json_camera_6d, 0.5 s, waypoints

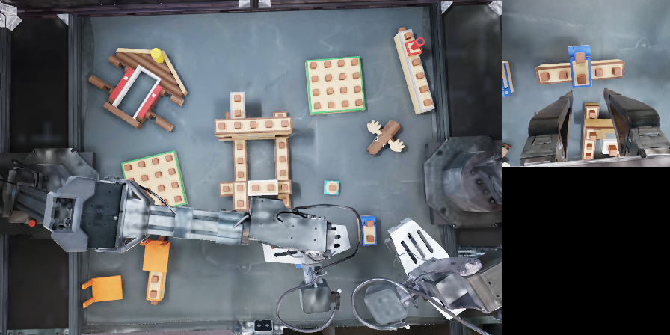R 272 155 648, -1 9 100, 53 84 -7, 57. L 97 151 743, 1 27 96, -99 15 -4, 40. Camera 856, -1 -7 -100
{"right": {"position": [0.272, 0.155, 0.648], "rotation": [0.848, -0.528, 0.053, 0.530, 0.845, -0.071], "gripper": 0.057}, "left": {"position": [0.097, 0.151, 0.743], "rotation": [0.152, 0.951, -0.270, -0.988, 0.148, -0.036], "gripper": 0.040}}

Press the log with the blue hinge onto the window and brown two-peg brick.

{"right": {"position": [0.275, 0.154, 0.655], "rotation": [0.853, -0.522, 0.028, 0.522, 0.850, -0.065], "gripper": 0.058}, "left": {"position": [0.104, 0.156, 0.746], "rotation": [0.145, 0.951, -0.273, -0.989, 0.150, -0.001], "gripper": 0.039}}
